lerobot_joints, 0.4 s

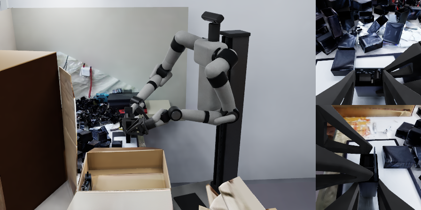R joints -18 35 -46 -88 21 -4 -33, 463 24 38, 29 88 -38, 95 -31 0, 23. L joints 31 10 -18 -132 -12 31 -8, 463 48 68, 88 -31 -37, -34 -94 0, 36. Camera 910 1701 831, -32 -88 -34, -94 34 0
{"right_j1.pos": -18.1, "right_j2.pos": 34.5, "right_j3.pos": -46.4, "right_j4.pos": -87.9, "right_j5.pos": 20.9, "right_j6.pos": -4.0, "right_j7.pos": -33.0, "right_grip.pos": 25, "left_j1.pos": 31.3, "left_j2.pos": 10.3, "left_j3.pos": -18.2, "left_j4.pos": -131.8, "left_j5.pos": -12.3, "left_j6.pos": 31.1, "left_j7.pos": -8.4, "left_grip.pos": 40}

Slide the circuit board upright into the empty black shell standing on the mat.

{"right_j1.pos": -18.1, "right_j2.pos": 34.5, "right_j3.pos": -46.4, "right_j4.pos": -87.9, "right_j5.pos": 20.9, "right_j6.pos": -4.0, "right_j7.pos": -33.0, "right_grip.pos": 13, "left_j1.pos": 31.4, "left_j2.pos": 10.2, "left_j3.pos": -17.9, "left_j4.pos": -131.8, "left_j5.pos": -12.3, "left_j6.pos": 31.1, "left_j7.pos": -8.4, "left_grip.pos": 54}
